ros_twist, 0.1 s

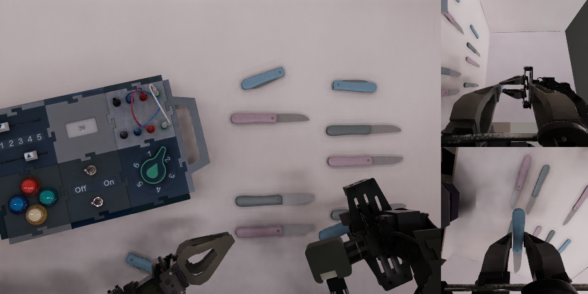R 225 -289 151, 2 1 -100, 95 31 2, 20. L 218 -79 193, 50 -86 1, 0 1 100, 44. Camera 301 -4 844, 8 -11 -99, -4 -99 11

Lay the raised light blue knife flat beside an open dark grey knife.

right_twist: {linear: {x: -0.057, y: -0.109, z: -0.084}, angular: {x: 0.00, y: -0.01, z: -0.29}}
right_gripper: {position: 0.000}
left_twist: {linear: {x: 0.005, y: -0.001, z: 0.001}, angular: {x: 0.00, y: 0.00, z: 0.00}}
left_gripper: {position: 0.044}
